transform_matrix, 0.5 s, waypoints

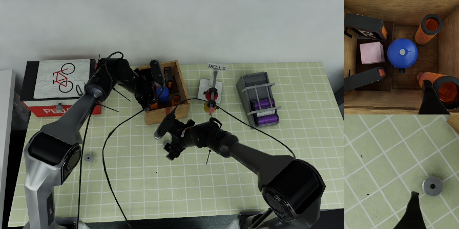R 280 -52 76, 22 35 -91, 84 -55 -1, 57. L 417 9 140, 9 -42 -90, -98 -22 0, 29. Camera -1 -7 909, 41 -6 -91, -5 -100 4
right matrix: 0.502 0.836 0.220 0.280 0.760 -0.548 0.349 -0.052 0.413 -0.008 -0.911 0.076; gripper: 0.057
left matrix: 0.193 -0.977 0.095 0.417 -0.880 -0.215 -0.423 0.009 0.433 -0.002 -0.901 0.140; gripper: 0.029

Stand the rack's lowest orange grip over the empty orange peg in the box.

right matrix: 0.507 0.834 0.218 0.279 0.759 -0.552 0.345 -0.053 0.408 -0.009 -0.913 0.073; gripper: 0.056
left matrix: 0.199 -0.974 0.104 0.418 -0.874 -0.225 -0.430 0.008 0.442 -0.005 -0.897 0.131; gripper: 0.019
